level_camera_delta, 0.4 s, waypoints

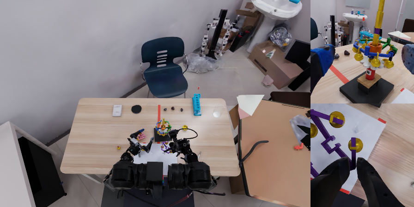R 96 1111 372, -17 94 29, 91 4 40, 4. L -64 1076 443, 65 -24 72, 72 -9 -69, 80. Camera 1249, -1 85 53, 100 2 0

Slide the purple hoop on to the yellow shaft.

R488451545504465500496 L501500502500500500501
